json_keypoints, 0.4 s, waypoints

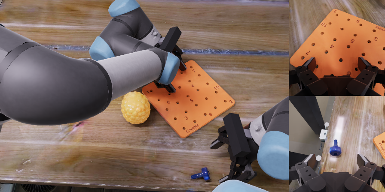R 341 -188 75, -8 46 -88, 99 17 0, 85. L 628 -93 34, -23 -57 -79, -93 37 0, 85. Camera 6 -17 881, 55 2 -84, 4 -100 0
{"right": {"points": [351.0, -242.8, 180.9, 289.8, -196.4, 74.9, 393.2, -178.8, 74.8]}, "left": {"points": [655.3, -24.3, 128.7, 579.1, -73.5, 34.2, 676.8, -112.0, 33.9]}}

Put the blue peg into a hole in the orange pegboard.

{"right": {"points": [349.3, -240.2, 174.7, 287.9, -193.5, 68.9, 391.3, -176.0, 68.6]}, "left": {"points": [655.4, -24.3, 129.0, 579.2, -73.6, 34.5, 676.9, -112.0, 34.1]}}
